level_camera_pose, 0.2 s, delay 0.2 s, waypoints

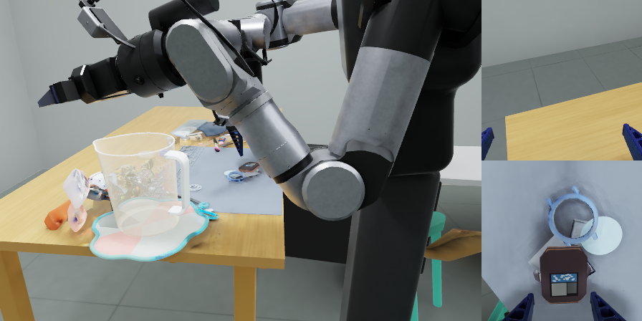R 20 289 843, 5 100 -4, -84 6 53, 45. L -297 106 611, -90 27 34, 36 2 93, 103. Camera 346, 0 34 94, 100 0 0
R505572461505600496416506553045 L426526403410527534536502593103

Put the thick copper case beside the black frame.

R505579461505600496416507553044
